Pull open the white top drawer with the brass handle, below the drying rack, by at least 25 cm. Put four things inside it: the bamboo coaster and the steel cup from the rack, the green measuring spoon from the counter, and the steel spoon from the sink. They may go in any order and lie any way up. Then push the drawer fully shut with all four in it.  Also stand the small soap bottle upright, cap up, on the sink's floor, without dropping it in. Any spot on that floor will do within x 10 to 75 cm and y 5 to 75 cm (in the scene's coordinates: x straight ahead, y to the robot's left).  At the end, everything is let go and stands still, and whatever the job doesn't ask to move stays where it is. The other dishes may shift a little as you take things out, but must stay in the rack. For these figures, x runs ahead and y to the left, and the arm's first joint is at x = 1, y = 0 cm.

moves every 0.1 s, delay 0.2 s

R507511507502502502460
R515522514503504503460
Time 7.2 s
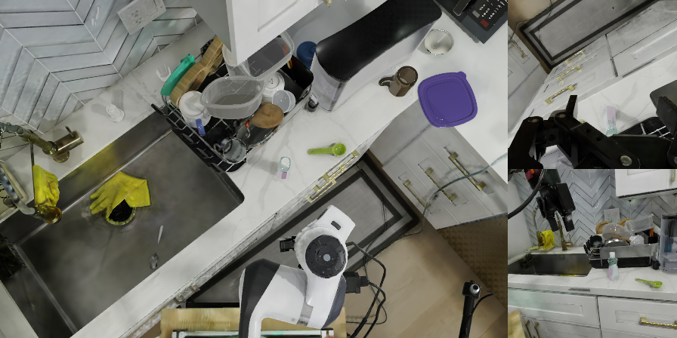C577 R531786270504599516400505493088e497734146

R514522514503504503460
R517529517504505505460
R519531520505505505466
R522535523506506506476
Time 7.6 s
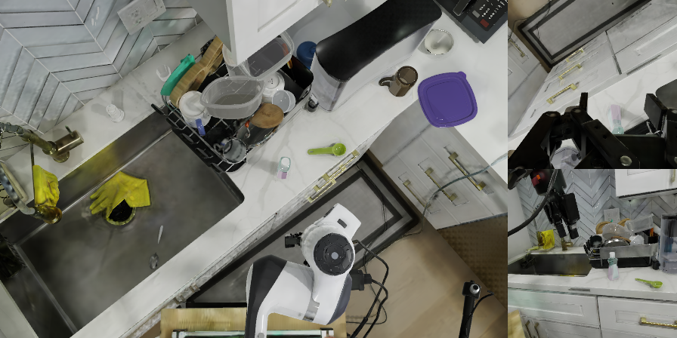C577 R536792274502598518400503497052e498733148

R517528517504504505485
R517529518504504505495
R518530520505504505500
R521534523506505506500
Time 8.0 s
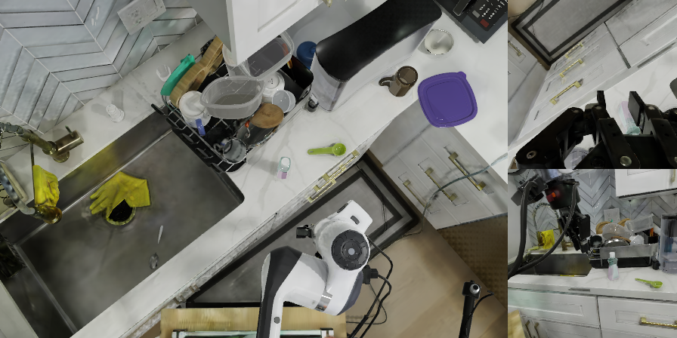C577 R541800279499598521400498503032e500731153

R516528518505503505500
R516529519505503505500
R517530522506504505500
R520534524507505506500
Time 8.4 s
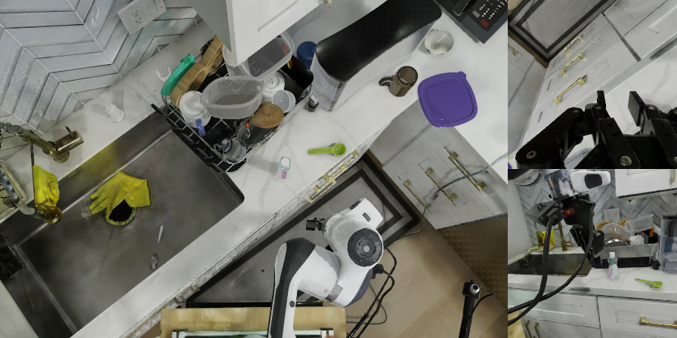C577 R547809284496597525401493508032e503728159

R516528518505503504500
R516530519505504505500
R517531521506505506500
R519535524508506507500
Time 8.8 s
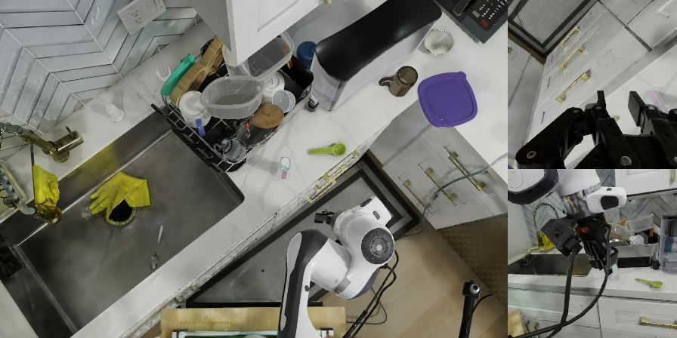C577 R553817290492595531402488513032e506726167

R516529518506505505500
R517531518506506505500
R516532520507507506500
R518536523509508507500
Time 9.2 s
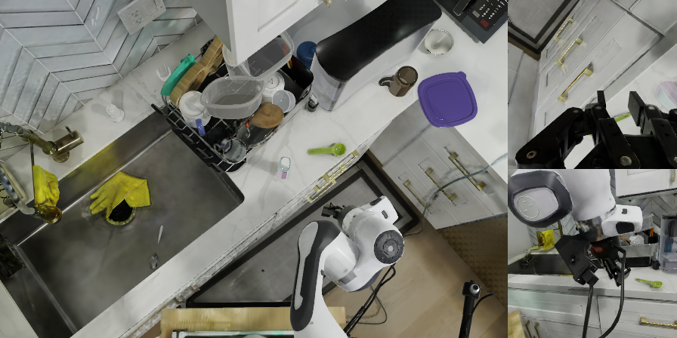C577 R557827295488592537404480519032e510725176

R516528516506506505500
R517530517507508505500
R518530520508509507500
R518528520509509506500
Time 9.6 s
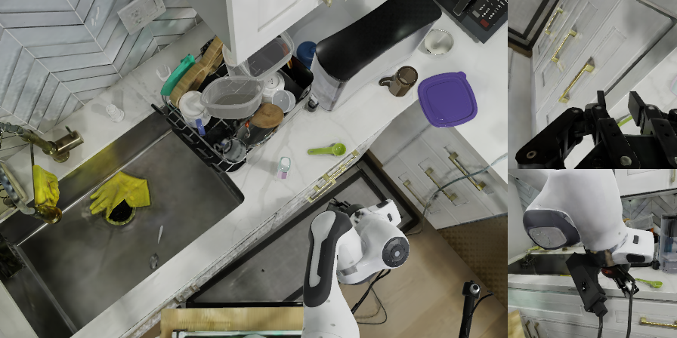C577 R560836300484588545408470525032e513725186

R521533521509511507500
R521537523510513508500
R517528518507509505500
R517530518508509505500
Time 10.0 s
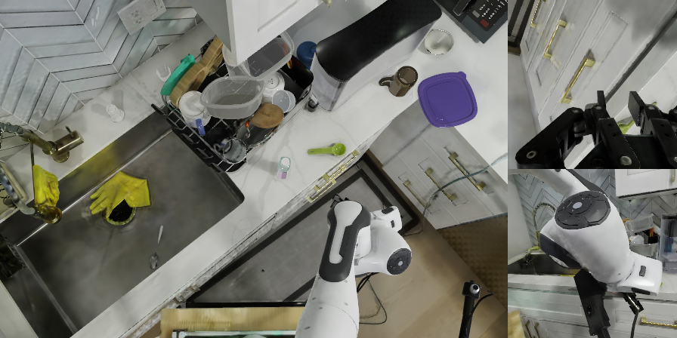C577 R563847305480579558418454533032e511726202

R514531520510511508500
R512533520512513511500
R513537517513514512500
R512538515513515512500
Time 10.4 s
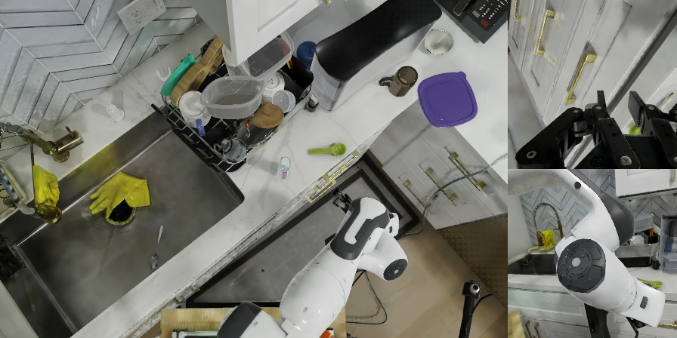C577 R565856310480570569428442538032e507731220

R510537515513515512500
R508536515514516513500
R507535514514516513500
R506535513515516513500
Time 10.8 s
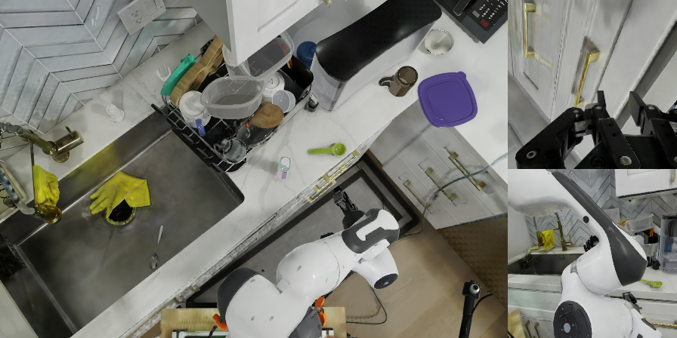C577 R566866314484557581445427540032e507739234

R506535512515516513500
R505536516515515513500
R505536519514515513500
R505532525512512511500
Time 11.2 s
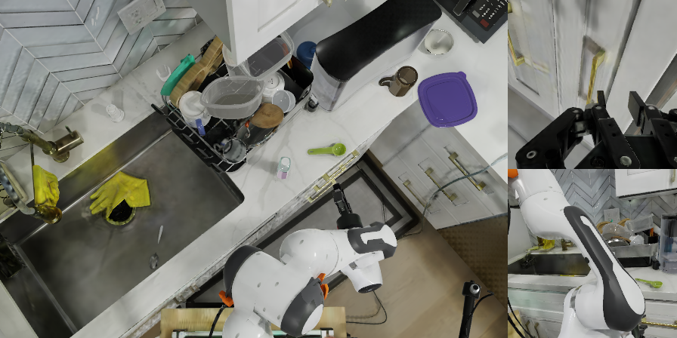C577 R566876317490544589461416537032e509748244

R505526528509509508500
R505520529507507506500
R506511522505505505500
R506506519503503504500
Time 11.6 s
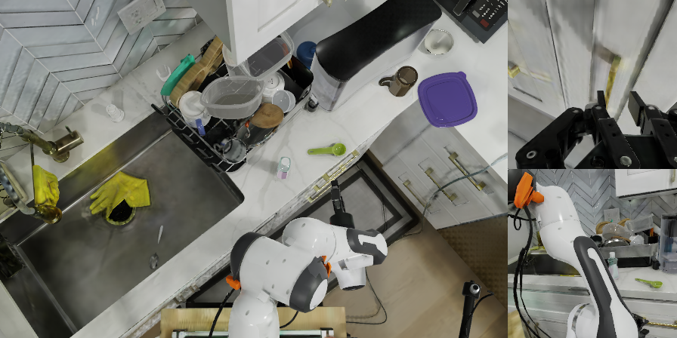C577 R566885324497535594472410533032e512757252

R506503516502502503500
R506502515502502503500
R505503514502502502500
R505504513501502502500
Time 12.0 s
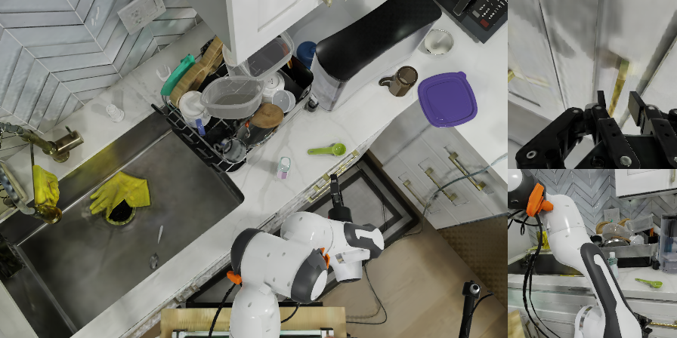C577 R566887329497533594473409531032e512761255

R505505512501502502500
R505505511500502502500e510504500
R505505511500502502500e511503499
R506504508500503502500
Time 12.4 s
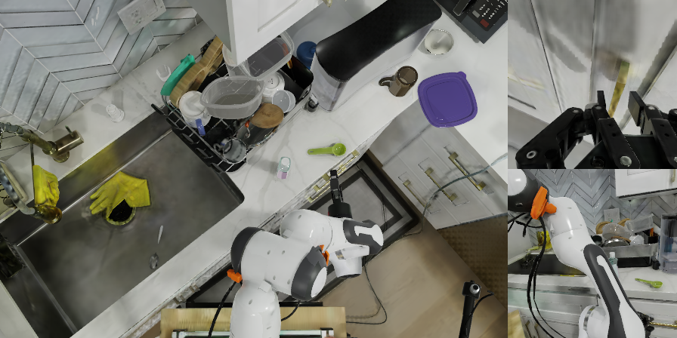C577 R566887332497532595473408530032e513762256

R506503505
R506502502
R505502501
R505502501
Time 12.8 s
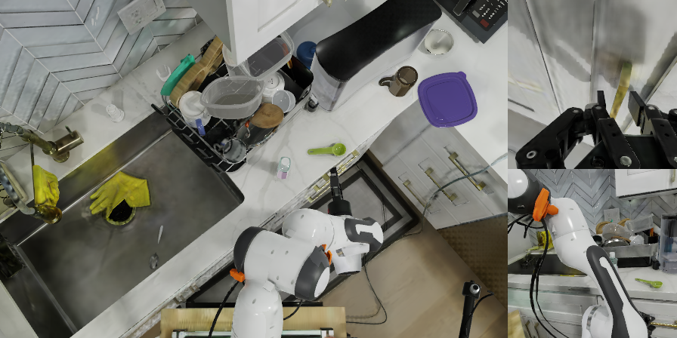C577 R566888334497531595475408529032e514763256

R504501501
R503500501
hold
hold
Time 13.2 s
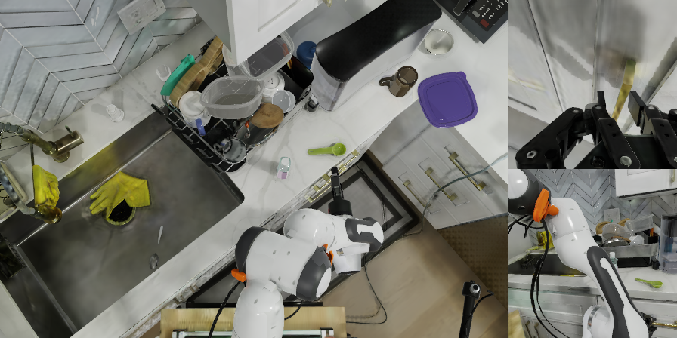C577 R567889334498532595476408530032e515763255

hold
hold
hold
R499499499500500500468
R499499499500500500468
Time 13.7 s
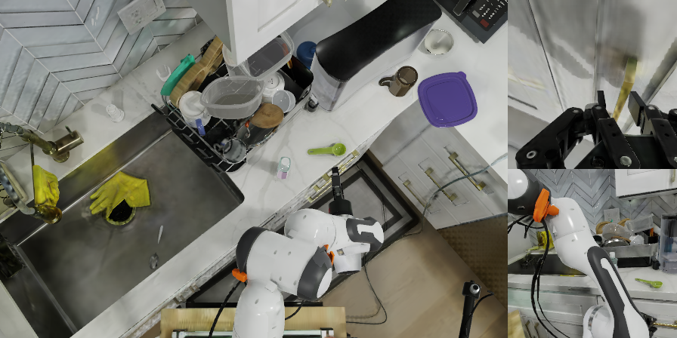C577 R568889334499532595476408530032e515763255

R499499499500500500471
R500499499500500500480
R509502486499500500490
R519502474499500500490
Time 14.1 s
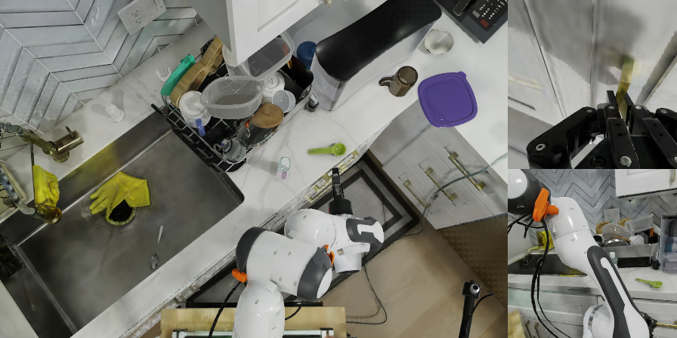C577 R567888335499531595476408530010e515763255

R519502474499500500490
R527502463e520499493
R533502456e524500493
R536502452
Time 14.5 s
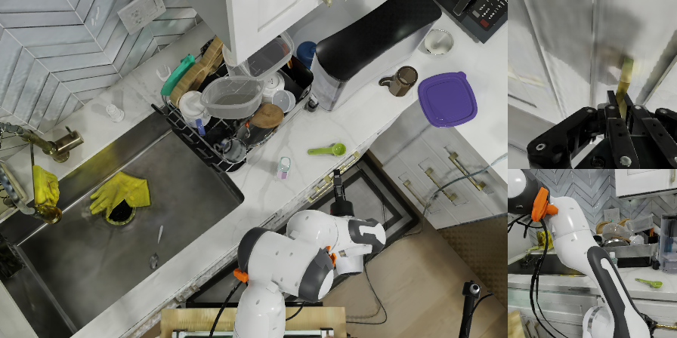C577 R570888332498531595476408530010e517763254

R539502449
R539502448
R537502451
R536502452
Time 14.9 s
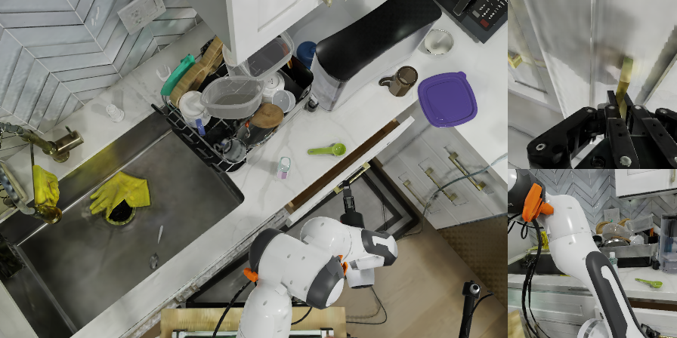C577 R578888321498532595476408531010e523762252

R535502453
R533502456
R533502455
R534502455
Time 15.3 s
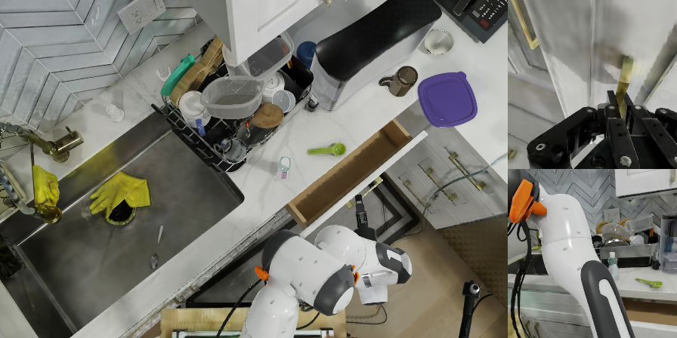C577 R588888309499532595476408531010e529763250

R532502457
R533502456
R532502457e528514491
R530502459e527514490
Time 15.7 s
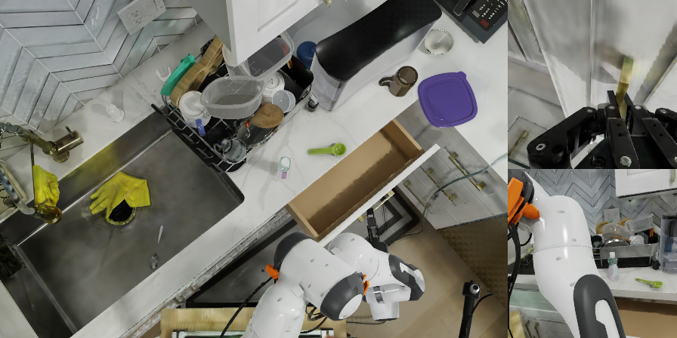C577 R597888298500532595476408531010e535765248

R522502469
R519502473
R515502477
R513502480500497500490
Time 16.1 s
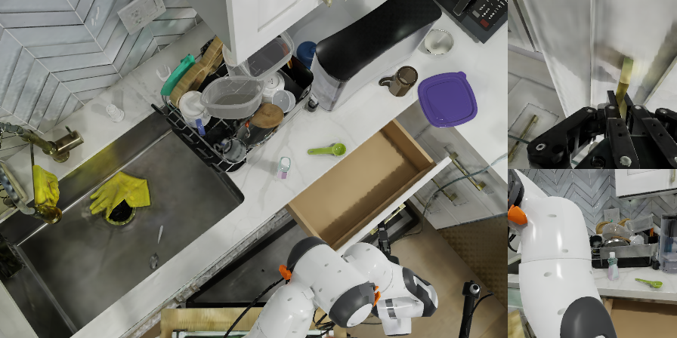C577 R604888288501532595476408532010e541767245

R512502482500497501490
R511502483500497501490
R510502484500497501490
R509502485500497501490
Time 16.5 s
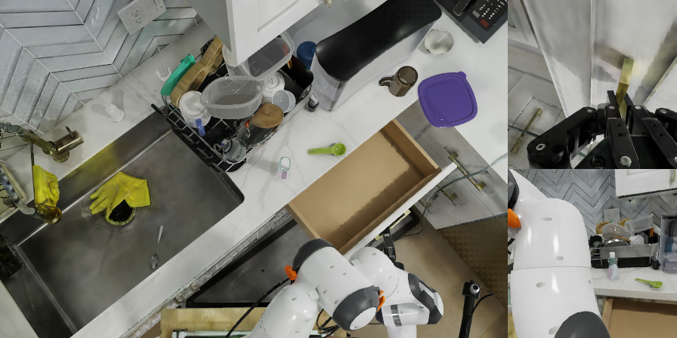C577 R607888284501532595476408531010e544768244

R509502486500497501490
R509502486500497501490
R508502487500497501490
R506502489500497501490
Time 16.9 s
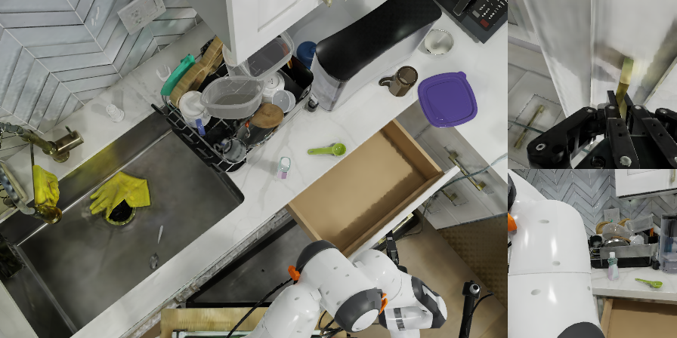C577 R609888281501532595476408531010e545769243

R505502491500497501490
R503502493500497501490
R502502494500497501490
R502502494500497501490
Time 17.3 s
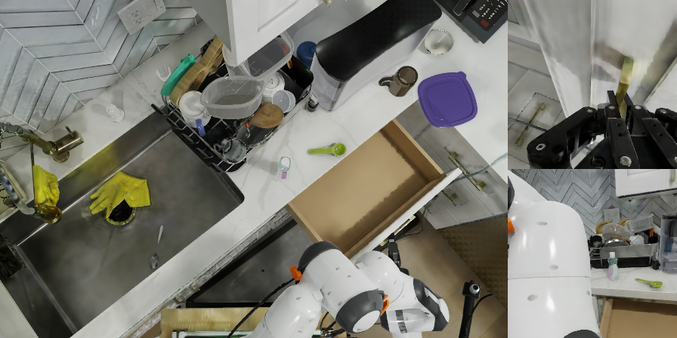C577 R610888280501532595476408531010e546770243

R502502494500497501490
R502502494
R501502495
R500502496
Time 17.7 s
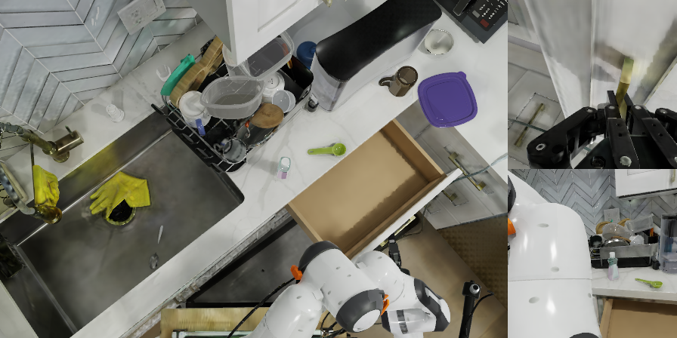C577 R611888280499532595475408531010e546771243

R499502498
R498502500
R497502501
R497502501
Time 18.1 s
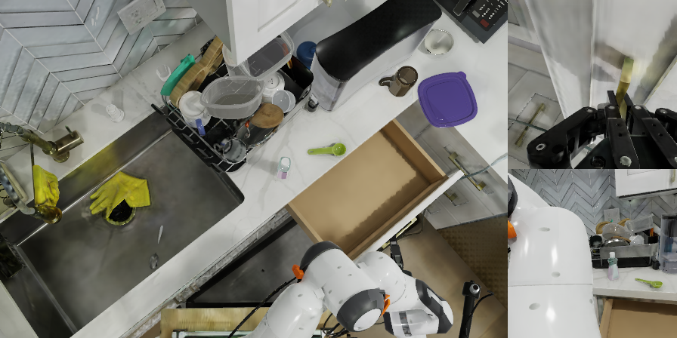C577 R611888279498532595475408530010e547772243

R497502501
R497502501
R497502501
R497502501
R497502501
R497502501500500501530
R497502500500500501530
R498497488500501500530
R500488477501502499520
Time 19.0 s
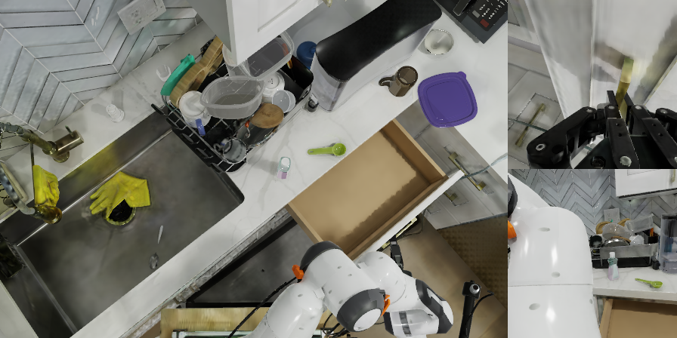C577 R611890278498533594477408531025e547772243

R502475472502510499511
R505462470503518499500
R501441473502523498500
R496424478501524497500
